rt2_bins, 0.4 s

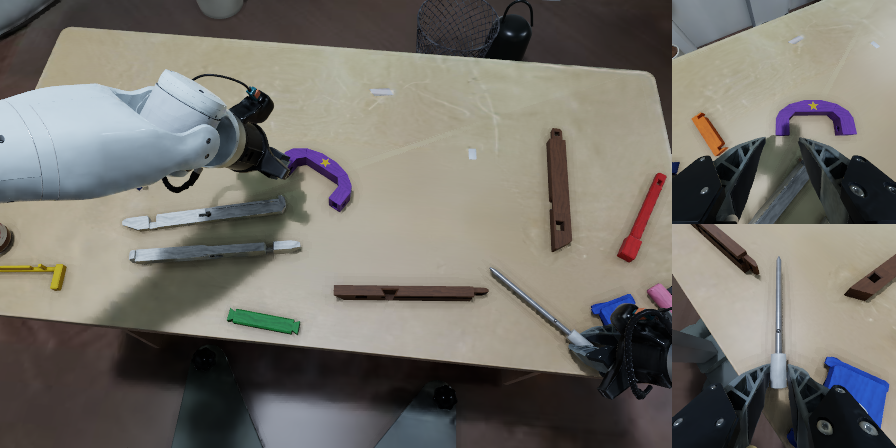R 372 -401 21, 27 36 -89, 81 -59 0, 17. L 578 111 80, 44 -22 -87, -46 -89 0, 38. Camera 181 -62 745, 41 7 -91, 17 -99 0

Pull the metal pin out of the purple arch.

0 128 127 126 126 129 125 255 128 128 128 128 128 128 128
